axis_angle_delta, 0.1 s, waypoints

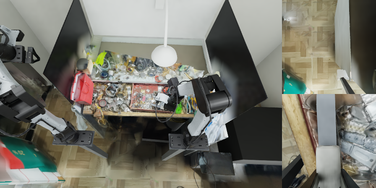R 218 -208 -40, -1 22 -98, 96 -26 -7, 24. L 280 477 323, 48 0 -87, 1 -100 1, 98. Camera -167 -48 857, 47 0 -88, 3 -100 1

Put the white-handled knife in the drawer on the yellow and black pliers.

right position: 2.9 -3.1 3.9; rotation: 0.03 -0.52 -0.85 6.6; gripper: 0.0
left position: 0.0 0.0 0.0
